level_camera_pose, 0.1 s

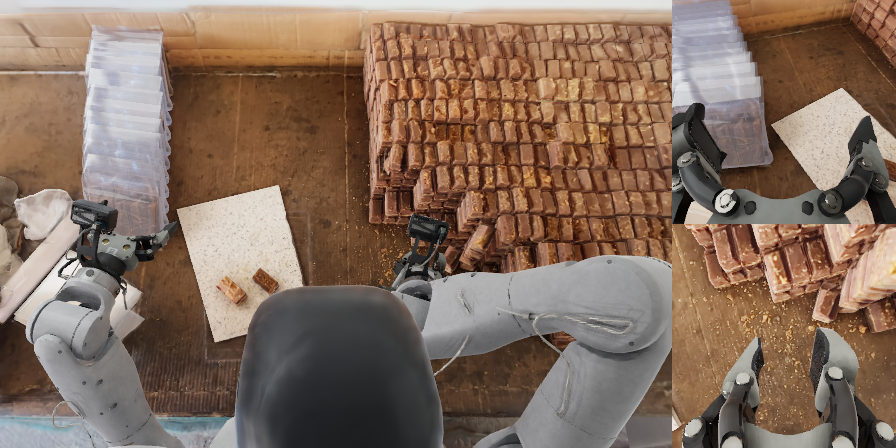R 178 976 331, 20 71 67, 96 -1 -28, 44. L -352 884 391, 25 26 93, 97 0 -26, 121. Camera 1112, 1 92 39, 100 -1 0
R545744333520571567596499472044 L412721348525526593597500474121

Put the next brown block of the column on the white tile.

R551743333525571566594499466045
